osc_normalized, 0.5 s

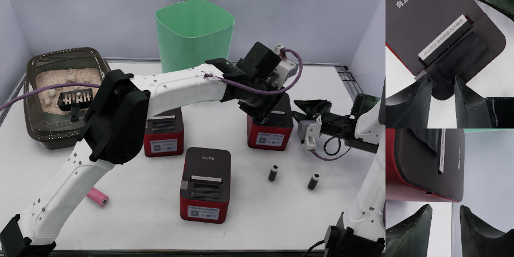R 426 -309 90, 59 79 -18, 30 0 95, 33. L 377 -201 114, 49 -55 -68, -75 -66 -1, 23. Camera -243 3 699, 69 -2 -72, -1 -100 2

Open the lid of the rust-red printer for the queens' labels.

[-0.001, 0.002, 0.000, 0.000, 0.000, 0.000, 0.30, 0.000, 0.000, 0.000, 0.000, 0.000, 0.000, 0.49]
